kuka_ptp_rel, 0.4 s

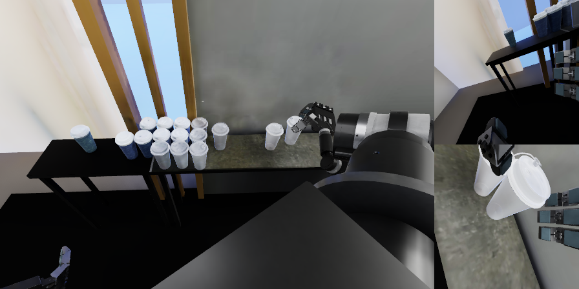R joints 66 -29 -104 -59 118 -66 -13, 457 -814 180, 37 18 -91, -15 98 13, 78, tips -109 -50 141, -140 -149 135, -106 -159 139, -82 -178 131. L joints -76 -67 -141 85 -68 -109 -2, 480 412 94, 89 31 -34, 32 -95 -3, 114, tips -112 41 144, -162 176 129, -136 197 130, -109 215 121. Torso joints 119. Base. Head -34 47. Camera 29 -37 880, 57 -38 -73, -55 -84 0

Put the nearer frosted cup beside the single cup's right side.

R: PTP_REL {A1 1.63, A2 -0.25, A3 -0.85, A4 1.90, A5 -0.90, A6 0.77, A7 0.80}
R: GRIP(77.6)
